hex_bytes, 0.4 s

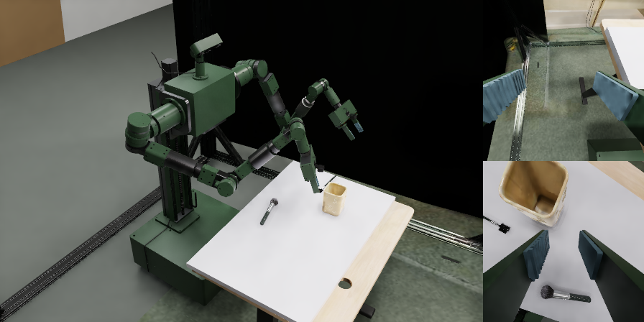R 296 1145 1490, 32 94 -13, -13 -9 -99, 37. L 548 1166 1940, 56 71 -42, -60 0 -80, 86. Base. Head 0 49. Camera 1285, 0 56 83, 100 0 0

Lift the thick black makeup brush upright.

4A09116AE9F96DA0908F5800800800800800800004800800803800800
